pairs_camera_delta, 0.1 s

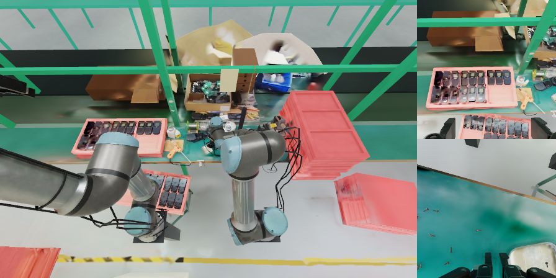R 48 67 1256, 0 54 84, -96 23 -14, 12. L -540 -128 488, 0 5 100, 100 1 0, 88. Camera 1126, -1 -53 -85

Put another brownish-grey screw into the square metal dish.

R: position x=+38 y=-2 z=+0 rotation rx=+0.0 ry=+3.1 rz=+4.7 grip=+1
